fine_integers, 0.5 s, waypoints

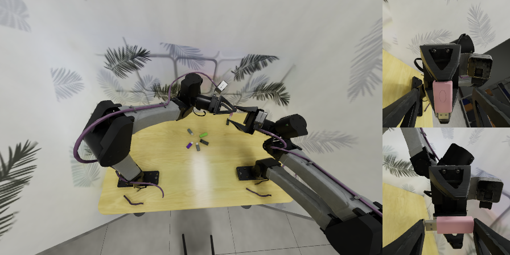R 201 -135 294, 39 91 13, 73 -39 56, 54. L 214 -122 304, -37 -93 -2, -53 19 83, 59. Camera -46 61 645, 48 -5 -88, -5 -100 3
20139,-13541,29450,-11588,-14117,-20073,5355,21388,-12245,30365,14068,-7473,1720,5867

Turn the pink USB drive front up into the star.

20220,-13548,29947,-11494,-14005,-20274,4673,21388,-12245,30365,14068,-7473,1720,3704
